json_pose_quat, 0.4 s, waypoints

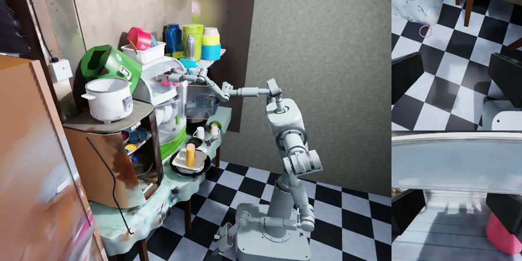R 923 -322 684, 96 -27 -1, -27 -96 0, 88. L 460 406 -212, 51 1 -86, -1 -100 -2, 88. Base. Camera 464 1325 1238, 11 -85 -52, -99 -13 0
{"right": {"position": [0.923, -0.322, 0.684], "rotation": [0.097, 0.704, -0.096, 0.697], "gripper": 0.088}, "left": {"position": [0.460, 0.406, -0.212], "rotation": [0.008, -0.965, 0.010, -0.262], "gripper": 0.088}, "base": [0.000, 0.000, 0.000]}

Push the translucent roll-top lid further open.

{"right": {"position": [0.924, -0.323, 0.687], "rotation": [0.096, 0.704, -0.096, 0.697]}, "left": {"position": [0.460, 0.405, -0.212], "rotation": [0.008, -0.965, 0.010, -0.261]}}
